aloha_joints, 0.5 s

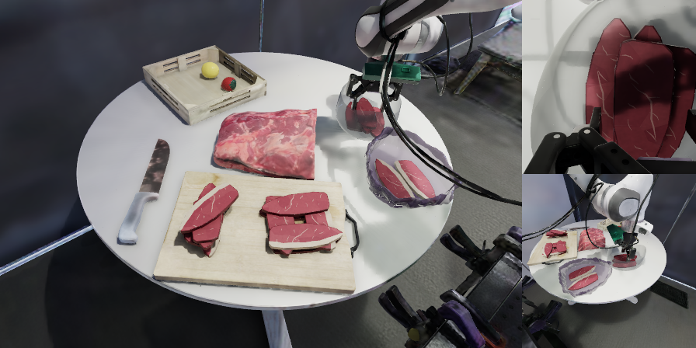R joints -16 56 -8 -78 10 134 19, 676 -278 40, 0 0 -100, 71 71 0, 80. Camera 227 501 606, 54 -46 -71, -62 -78 3
[-0.275, 0.978, -0.147, -1.363, 0.172, 2.336, 0.333, 0.90]

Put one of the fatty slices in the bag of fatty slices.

[-0.242, 0.799, -0.170, -1.470, 0.162, 2.262, 0.345, 0.90]
